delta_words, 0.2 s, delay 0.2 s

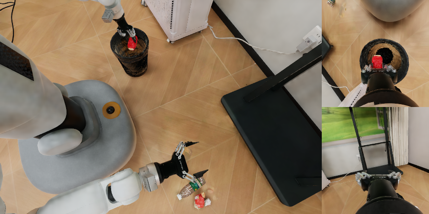R 160 616 27, 93 19 31, 28 16 -95, 101. L -176 779 701, 24 97 -7, -92 25 30, 43. Camera 1049, 0 94 34, 100 0 0

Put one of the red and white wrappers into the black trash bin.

R right 1 down 91 near 75 tipnear 2 cw 3 tipleft 12 L left 1 down 5 near 1 tipaway 0 open 23
